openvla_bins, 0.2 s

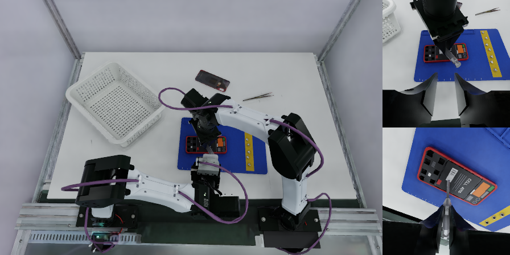R 54 59 965, -10 34 94, 91 -36 22, 14. L 49 120 867, 9 -74 67, 100 6 -6, 36. Camera 946, -1 -48 -88

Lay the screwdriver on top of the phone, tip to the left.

128 127 130 133 115 110 0 118 123 110 127 145 123 101
